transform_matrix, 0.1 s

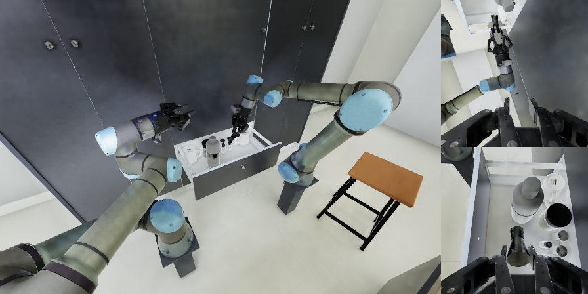R 304 -108 236, 3 31 -95, 100 1 3, 38. L 217 186 497, 31 -95 -2, 90 29 33, 35. Camera -400 377 821, 68 -37 -63, -48 -88 0
right matrix: -0.016 0.999 0.028 0.304 0.951 0.007 0.310 -0.108 0.310 0.032 -0.950 0.236; gripper: 0.038
left matrix: 0.304 0.899 0.315 0.217 0.117 0.292 -0.949 0.186 -0.945 0.326 -0.016 0.497; gripper: 0.035

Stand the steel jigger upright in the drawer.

right matrix: -0.091 0.995 0.028 0.309 0.985 0.086 0.150 -0.128 0.147 0.041 -0.988 0.195; gripper: 0.000
left matrix: 0.302 0.900 0.315 0.217 0.119 0.292 -0.949 0.186 -0.946 0.324 -0.019 0.498
